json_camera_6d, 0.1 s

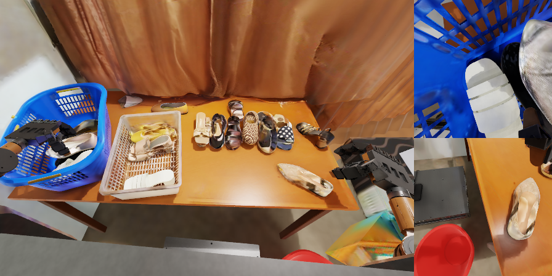R 495 114 671, -50 36 78, -76 24 -60, 101, tips -93 -62 158, -141 -168 151, -116 -188 146, -37 -90 42, -19 -109 34. L -672 40 860, 20 72 67, -57 -47 68, 45, tips -87 59 159, -117 137 140, -88 149 138, -37 90 43, -18 109 35. Base. Head 4 50. Camera 797, -1 -64 -77
{"right": {"position": [0.495, 0.114, 0.671], "rotation": [0.406, 0.901, -0.155, -0.762, 0.240, -0.602], "gripper": 0.101, "thumb": [-0.093, -0.062, 0.158], "index": [-0.141, -0.168, 0.151], "middle": [-0.116, -0.188, 0.146], "ring": [-0.037, -0.090, 0.042], "little": [-0.019, -0.109, 0.034]}, "left": {"position": [-0.672, 0.040, 0.860], "rotation": [-0.799, 0.512, -0.316, -0.568, -0.470, 0.675], "gripper": 0.045, "thumb": [-0.087, 0.059, 0.159], "index": [-0.117, 0.137, 0.140], "middle": [-0.088, 0.149, 0.138], "ring": [-0.037, 0.090, 0.043], "little": [-0.018, 0.109, 0.035]}, "base": [0.000, 0.000, 0.000], "head": [0.069, 0.871]}

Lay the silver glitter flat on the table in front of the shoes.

{"right": {"position": [0.494, 0.114, 0.671], "rotation": [0.410, 0.899, -0.154, -0.760, 0.243, -0.603], "gripper": 0.100, "thumb": [-0.093, -0.063, 0.158], "index": [-0.141, -0.169, 0.150], "middle": [-0.116, -0.188, 0.146], "ring": [-0.038, -0.091, 0.042], "little": [-0.019, -0.109, 0.034]}, "left": {"position": [-0.675, 0.012, 0.842], "rotation": [-0.799, 0.512, -0.315, -0.567, -0.466, 0.679], "gripper": 0.041, "thumb": [-0.087, 0.059, 0.159], "index": [-0.117, 0.138, 0.141], "middle": [-0.088, 0.149, 0.138], "ring": [-0.037, 0.090, 0.043], "little": [-0.018, 0.109, 0.035]}, "base": [0.000, 0.000, 0.001], "head": [0.068, 0.870]}
